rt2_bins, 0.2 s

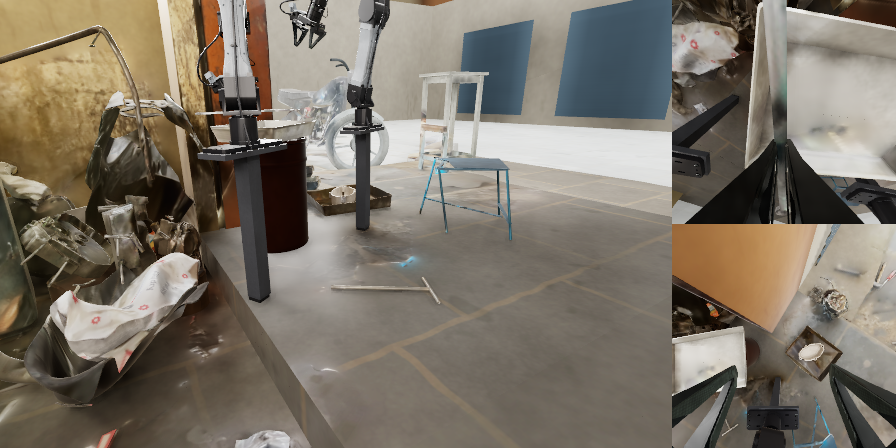R 273 -349 696, 48 0 -88, 2 -100 1, 98. L 204 78 470, -5 -1 -100, 33 -95 -1, 11. Camera -615 963 495, 47 -82 -32, -87 -50 -2

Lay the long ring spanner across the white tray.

0 128 128 128 128 128 128 0 131 110 124 128 127 116 255
